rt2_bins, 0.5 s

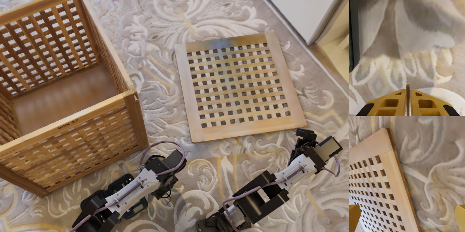R 197 -560 132, 54 -23 -81, -73 34 -59, 94. L 172 -39 80, 0 -1 -100, 48 -88 1, 2. Camera -83 -23 1293, 40 -9 -91, -23 -97 0

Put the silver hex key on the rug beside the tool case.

0 128 128 128 128 128 128 0 134 85 124 129 128 128 255
